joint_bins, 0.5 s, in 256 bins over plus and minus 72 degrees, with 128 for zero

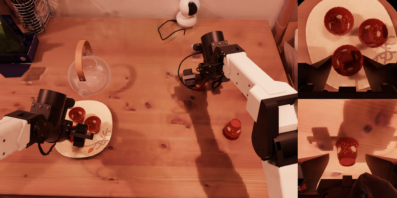R joints 13 143 124 -45 0 0, 575 -178 40, 42 10 -90, -22 98 1, 69. L joints -13 96 55 -23 0 0, 368 220 54, 41 -10 -91, -22 -97 0, 51. Camera -12 -10 769, 58 1 -82, 0 -100 -1

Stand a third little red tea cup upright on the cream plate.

128 130 128 130 128 128 205 128 129 127 129 128 128 110
